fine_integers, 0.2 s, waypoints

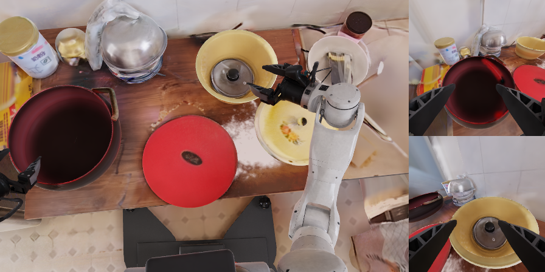R 538 -228 173, 60 71 -35, 70 -69 -19, 82. L 349 413 239, 75 -28 -60, -35 -94 0, 82. Camera 113 -24 1032, 29 -3 -96, -10 -99 0
53839,-22754,17310,-20754,-7098,-13008,8240,34867,41314,23898,26364,-4820,13162,8240

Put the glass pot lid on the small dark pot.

58798,-15717,12926,-21984,-9771,-10265,8240,34867,41314,23898,26364,-4820,13162,8240
